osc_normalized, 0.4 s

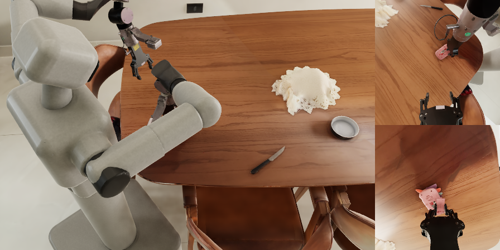R 384 57 55, 6 4 -100, -45 90 1, 23. L 404 264 157, 8 -33 -94, -97 -25 0, 70. Camera -85 -644 1162, 37 46 -81, 78 -62 0

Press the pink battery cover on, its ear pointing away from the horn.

[0.087, -0.010, -0.004, -0.017, 0.024, 0.298, 0.62, 0.000, 0.000, 0.000, 0.000, 0.000, 0.000, -1.00]
